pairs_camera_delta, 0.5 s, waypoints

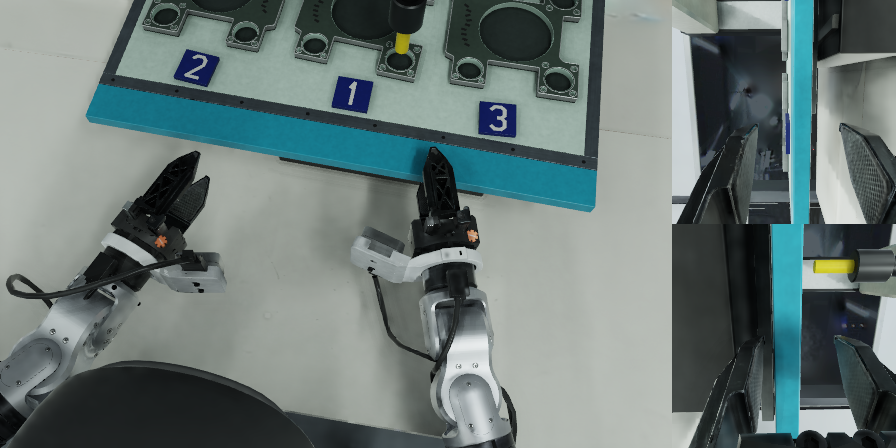R 96 -56 636, -8 -92 39, 0 -39 -92, 41. L -140 -51 636, 50 -79 34, -1 39 92, 46. Camera 682, 0 -40 -92

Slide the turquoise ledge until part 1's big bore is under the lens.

R: position x=+1 y=+43 z=-12 rotation rx=-1.2 ry=+1.0 rz=+2.4 grip=+6 | L: position x=+11 y=-45 z=+23 rotation rx=-0.9 ry=+0.2 rz=+0.2 grip=+1
